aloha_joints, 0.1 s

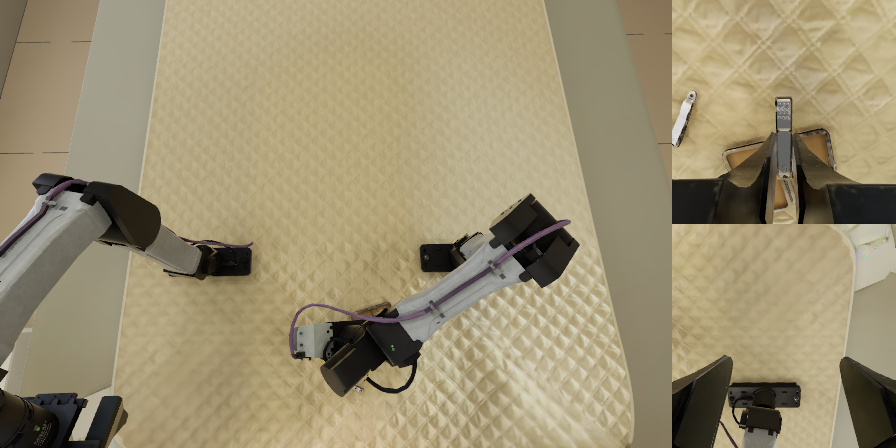R joints -11 85 110 -87 -4 -11, 273 -356 320, 47 -2 -88, 1 -100 2, 87. L joints -54 95 60 -31 16 30, 179 13 68, 0 -47 -88, -100 -3 2, 12. Camera 131 -2 852, -26 0 -97, 2 100 0
[-0.941, 1.654, 1.042, -0.548, 0.283, 0.531, 0.14, -0.188, 1.487, 1.924, -1.521, -0.075, -0.187, 1.00]

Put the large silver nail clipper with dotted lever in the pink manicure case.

[-0.961, 1.437, 0.883, -0.567, 0.198, 0.373, 0.00, -0.188, 1.487, 1.924, -1.521, -0.075, -0.187, 1.00]
